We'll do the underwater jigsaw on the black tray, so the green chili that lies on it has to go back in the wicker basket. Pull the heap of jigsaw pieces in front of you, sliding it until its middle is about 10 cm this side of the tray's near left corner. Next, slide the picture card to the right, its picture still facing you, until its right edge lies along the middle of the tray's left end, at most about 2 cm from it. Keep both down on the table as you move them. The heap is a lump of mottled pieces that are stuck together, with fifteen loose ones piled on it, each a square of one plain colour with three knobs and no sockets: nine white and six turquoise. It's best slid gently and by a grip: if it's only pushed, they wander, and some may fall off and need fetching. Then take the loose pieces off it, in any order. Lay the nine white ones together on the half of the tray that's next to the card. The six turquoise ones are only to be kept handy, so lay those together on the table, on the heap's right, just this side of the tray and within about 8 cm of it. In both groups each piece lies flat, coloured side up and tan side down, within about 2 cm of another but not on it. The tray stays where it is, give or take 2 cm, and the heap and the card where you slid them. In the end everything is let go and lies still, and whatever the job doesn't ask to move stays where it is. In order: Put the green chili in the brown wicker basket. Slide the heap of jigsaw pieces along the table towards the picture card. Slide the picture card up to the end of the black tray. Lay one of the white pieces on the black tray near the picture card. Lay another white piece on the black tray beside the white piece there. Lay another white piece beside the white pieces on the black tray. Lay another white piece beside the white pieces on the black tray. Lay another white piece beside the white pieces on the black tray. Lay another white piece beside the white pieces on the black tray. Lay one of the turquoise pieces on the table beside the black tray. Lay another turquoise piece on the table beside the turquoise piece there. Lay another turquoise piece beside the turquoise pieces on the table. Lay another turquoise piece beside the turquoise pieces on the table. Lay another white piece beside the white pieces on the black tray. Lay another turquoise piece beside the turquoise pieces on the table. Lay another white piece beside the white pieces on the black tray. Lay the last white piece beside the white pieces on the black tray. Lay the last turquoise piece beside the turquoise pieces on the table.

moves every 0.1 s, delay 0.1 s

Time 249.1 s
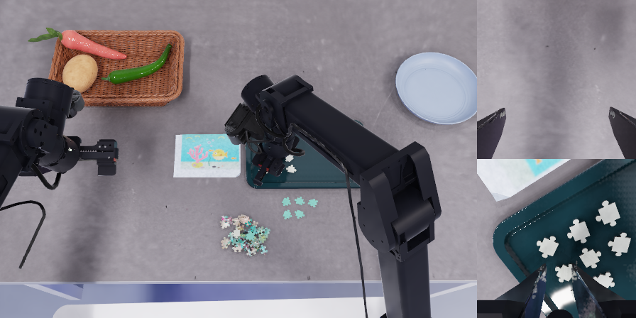C566 R517706337502600496545503589021 L428677325499596529600500503087

R486495467499495505500
R486496467500496505500
R485495465500496505500
R486495467500496504500
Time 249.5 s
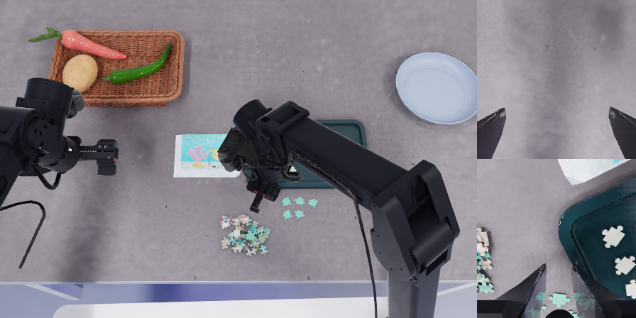C566 R513705324498600495538505592021 L428677325499596529600500503087

R486495469499496504500
R488496472499496504500
R490496476499497503500
R492496480500498503500
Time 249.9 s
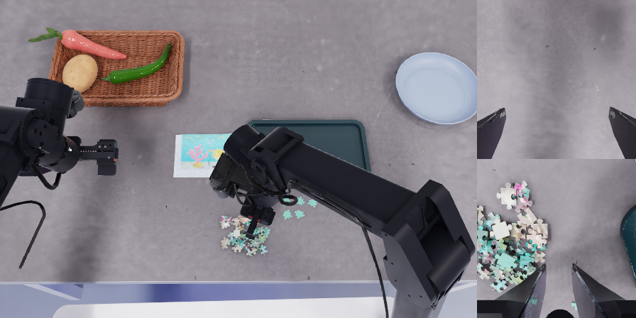C566 R509704311496600493532508595021 L428677325499596529600500503087

R493497484500498503500
R494497487500499503500
R495497490
R495497491500499502500
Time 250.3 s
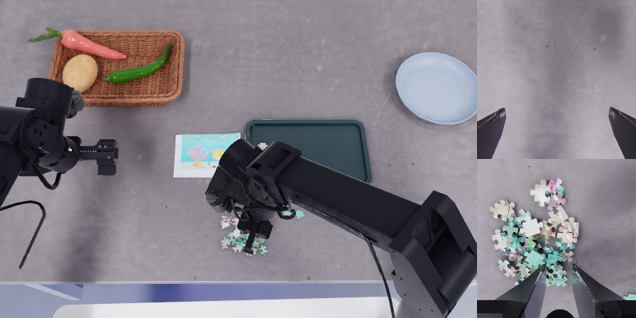C566 R508704306494600493530508595021 L428677325499596529600500503087

R496497491
R496497491
R496496491499499502500
R496497493
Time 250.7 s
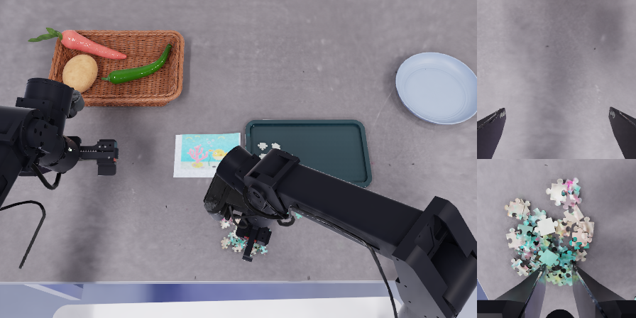C566 R507704303494600493528508596021 L428677325499596529600500503087

R497497495
R498497497
R499497499
R499497499
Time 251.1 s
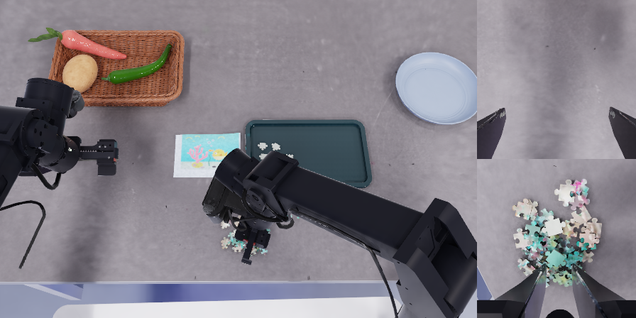C566 R507704302494600493528509596021 L428677325499596529600500503087

R498497498
R498497498
R499498499
hold
hold
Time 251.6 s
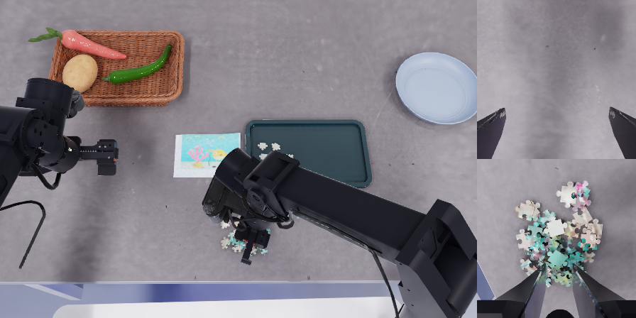C566 R506703302493599493528509596021 L428677325499596529600500503087

hold
R500504499
R499507499
R498508499
R497509500
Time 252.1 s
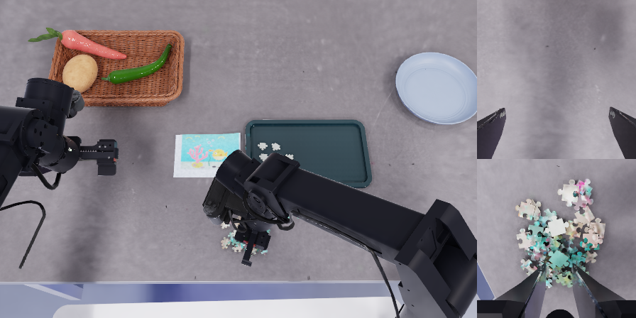C566 R506704302492599493528509596021 L428677325499596529600500503087

R498508500
R498507500
R498506500
R499505500
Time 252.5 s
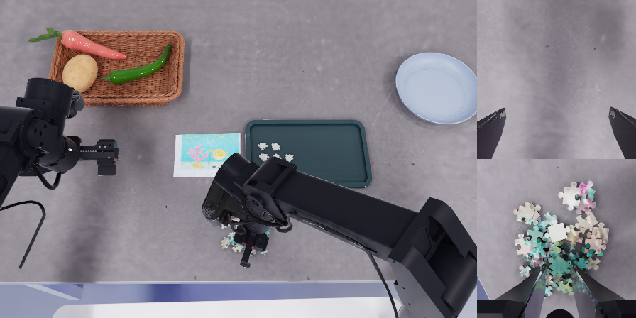C566 R506707301492599493528509596021 L428677325499596529600500503087

R499504500
R499503500
R499502500
R500502500
